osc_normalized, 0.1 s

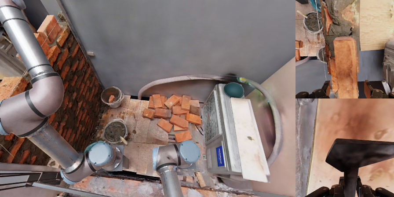R -559 -67 288, 3 46 -89, -99 -11 -9, 24. L 556 660 1119, 25 -1 -97, 17 99 3, 66. Camera -108 -19 1615, 49 0 -87, -2 -100 -1

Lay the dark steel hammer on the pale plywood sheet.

[-0.053, 0.010, -0.134, 0.001, 0.029, 0.023, 0.99, 0.000, 0.000, 0.000, 0.000, 0.000, 0.000, -0.49]
